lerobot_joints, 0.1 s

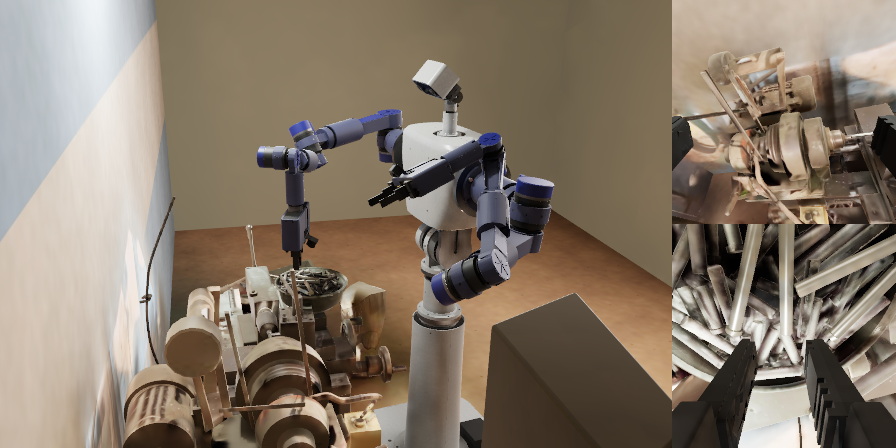R joints -4 114 31 -38 61 106 -95, 477 80 273, -1 1 -100, 47 88 0, 20. L joints -7 52 -50 -143 -63 125 -58, 384 399 533, 92 0 -38, -12 -95 -29, 82. Camera 947 1680 990, -32 -88 -34, -94 34 0
{"right_j1.pos": -4.1, "right_j2.pos": 114.3, "right_j3.pos": 31.4, "right_j4.pos": -37.5, "right_j5.pos": 61.0, "right_j6.pos": 106.3, "right_j7.pos": -95.0, "right_grip.pos": 25, "left_j1.pos": -7.3, "left_j2.pos": 51.9, "left_j3.pos": -49.9, "left_j4.pos": -143.4, "left_j5.pos": -62.6, "left_j6.pos": 124.6, "left_j7.pos": -57.9, "left_grip.pos": 100}

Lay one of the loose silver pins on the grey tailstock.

{"right_j1.pos": -5.4, "right_j2.pos": 114.9, "right_j3.pos": 30.8, "right_j4.pos": -36.9, "right_j5.pos": 60.4, "right_j6.pos": 105.1, "right_j7.pos": -95.0, "right_grip.pos": 24, "left_j1.pos": -7.3, "left_j2.pos": 51.9, "left_j3.pos": -49.9, "left_j4.pos": -143.4, "left_j5.pos": -62.6, "left_j6.pos": 124.6, "left_j7.pos": -57.9, "left_grip.pos": 100}
